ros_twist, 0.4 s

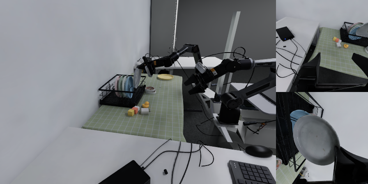R 529 -54 279, 93 -25 -28, 33 19 92, 4. L 220 296 263, 82 -1 -58, 5 -100 8, 99. Camera 404 1121 576, 10 -92 -39, -99 -11 0

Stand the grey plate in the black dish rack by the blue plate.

right_twist: {linear: {x: 0.010, y: -0.002, z: -0.057}, angular: {x: 0.02, y: 0.05, z: -0.02}}
right_gripper: {position: 0.000}
left_twist: {linear: {x: 0.000, y: 0.000, z: 0.000}, angular: {x: 0.00, y: 0.00, z: 0.00}}
left_gripper: {position: 0.100}
